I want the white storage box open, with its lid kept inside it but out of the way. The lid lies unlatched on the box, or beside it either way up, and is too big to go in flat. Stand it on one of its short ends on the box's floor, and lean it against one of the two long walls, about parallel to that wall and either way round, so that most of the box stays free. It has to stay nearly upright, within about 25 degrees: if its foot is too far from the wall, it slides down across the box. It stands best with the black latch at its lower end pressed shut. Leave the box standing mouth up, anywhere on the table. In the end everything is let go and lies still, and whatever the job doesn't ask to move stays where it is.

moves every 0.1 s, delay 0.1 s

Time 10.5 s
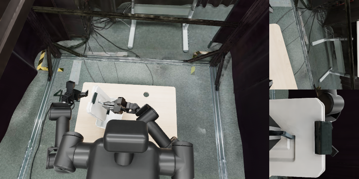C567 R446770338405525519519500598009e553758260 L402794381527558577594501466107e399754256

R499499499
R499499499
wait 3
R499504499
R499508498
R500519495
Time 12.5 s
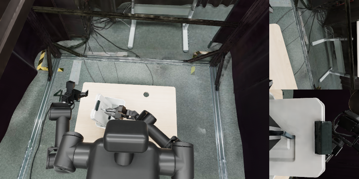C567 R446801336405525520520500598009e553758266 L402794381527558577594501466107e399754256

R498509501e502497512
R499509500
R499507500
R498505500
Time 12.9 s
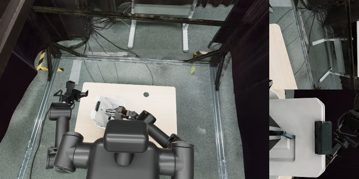C567 R445805336405525520520500598009e552757269 L402794381527558577594501466107e399754256

R498506501
R498505501e502498509
R498504500e504497510
R500504500
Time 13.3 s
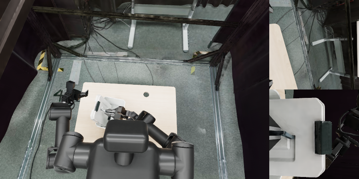C567 R444806336405525520520500598009e551757270 L402794381527558577594501466107e399754256

R500503500
R501502500
hold
hold
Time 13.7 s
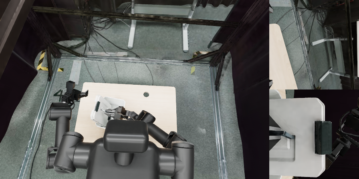C567 R444806336405525520520500598009e552756272 L402794381527558577594501466107e399754256

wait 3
R500501500499500499527
R500501500499500499527
R500500500500500500523
R499498500501500500507
hold
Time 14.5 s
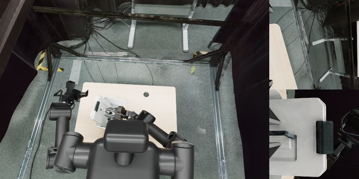C567 R444807336405526519520500598035e552756272 L402794381527558577594501466107e399754256

hold
hold
hold
R504499499
R507498498
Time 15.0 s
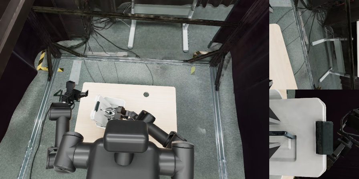C567 R444806336405526520520499598035e553756271 L402794381527558577594501466107e399754256

R516495497
R522492496
R530485496
R532479494
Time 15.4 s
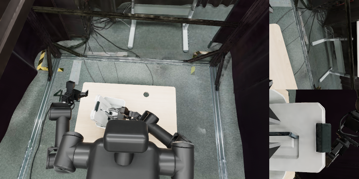C567 R453803334406527519520500598035e562755268 L402794381527558577594501466107e399754256

R535473495
R535472494
R527478496
R518485496
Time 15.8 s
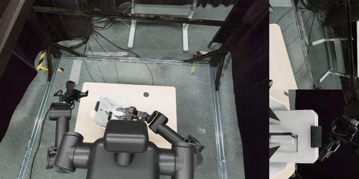C567 R466794332406526520520499598035e574752264 L402794381527558577594501466107e399754256

R508492498
R503497500
hold
hold
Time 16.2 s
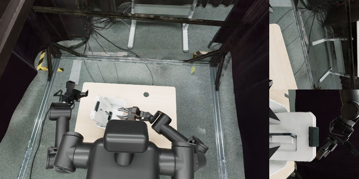C567 R467792331406526520520499598035e577750262 L402794381527558577594501466107e399754256

hold
hold
hold
hold
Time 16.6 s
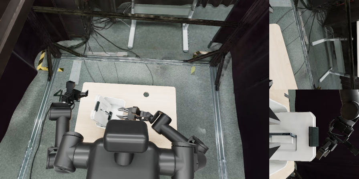C567 R468792331406526520520499598035e577750262 L402794381527558577594501466107e399754256

hold
hold
hold
hold
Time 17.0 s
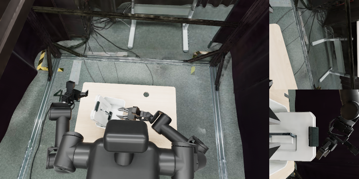C567 R468792331406526520520499598035e577750262 L402794381527558577594501466107e399754256

hold
hold
hold
hold
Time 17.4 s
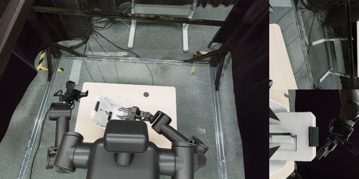C567 R468792331406526520520499598035e577750262 L402794381527558577594501466107e399754256

done
